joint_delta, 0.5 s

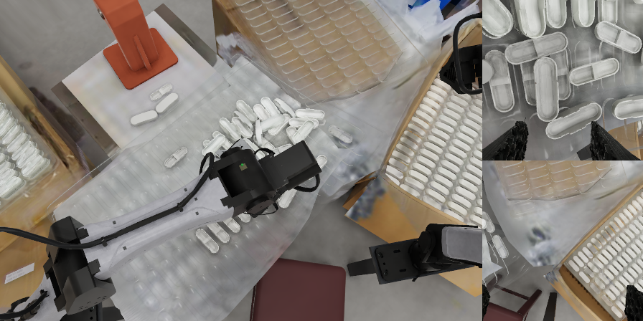R joints -13 78 99 -85 -7 -13, 275 -438 310, 45 2 -89, 3 -100 -1, 94. L joints -72 133 128 -68 -10 -103, 187 -87 122, 25 -21 -94, 48 -82 31, 45. Camera -1 0 830, 33 -6 -94, -17 -99 0

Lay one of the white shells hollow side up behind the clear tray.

L489542562446508471499
